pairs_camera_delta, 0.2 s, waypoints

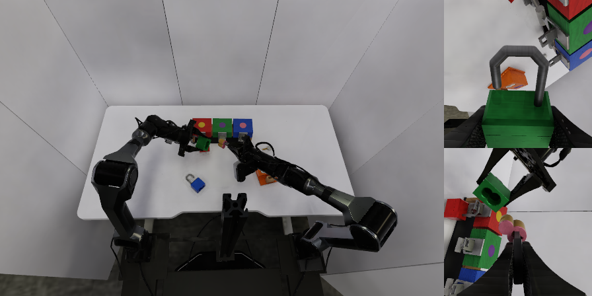R 37 -5 851, -69 -36 63, -15 -78 -61, 7. L -82 -21 957, 74 25 62, 35 -94 -4, 48. Camera 1003, 2 -50 -86

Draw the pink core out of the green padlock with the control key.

R: position x=+4 y=+2 z=-1 rotation rx=-0.4 ry=+0.2 rz=-0.1 grip=-7 | L: position x=-61 y=+42 z=+32 rotation rx=-9.0 ry=-12.7 rz=+0.8 grip=-43
